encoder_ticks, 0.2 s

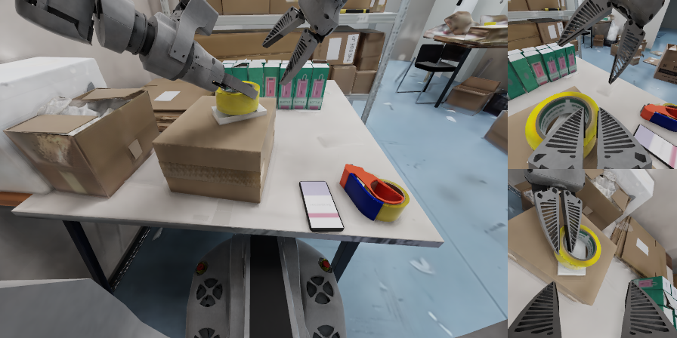R joints 61 -36 -141 -86 65 7 54, 343 -33 1046, 28 57 -77, 81 29 51, 119. L joints -73 68 149 -132 -110 25 0, 273 36 994, 54 -64 -54, -76 -65 0, 22. Base. Camera -233 27 1162, 78 0 -63, -1 -100 -2
2741,1638,441,1070,2783,2133,2661,119,1218,2821,3742,552,798,2328,2054,22,0,0,2048

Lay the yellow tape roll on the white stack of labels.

2741,1638,441,1070,2783,2133,2661,120,1224,2823,3744,549,803,2322,2056,0,0,0,2048
